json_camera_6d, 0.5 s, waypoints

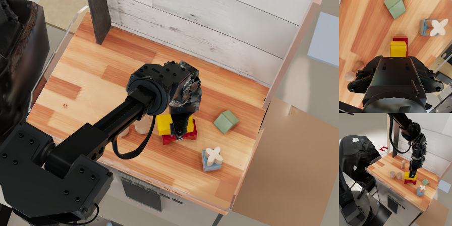R 10 5 845, 1 33 94, 12 94 -33, 45. Camera 867, 0 -34 -94
{"arm": {"position": [0.010, 0.005, 0.845], "rotation": [0.992, -0.121, 0.030, 0.124, 0.936, -0.329], "gripper": 0.045}}

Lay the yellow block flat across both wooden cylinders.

{"arm": {"position": [0.007, 0.017, 0.862], "rotation": [0.993, -0.113, 0.041, 0.121, 0.929, -0.349], "gripper": 0.020}}
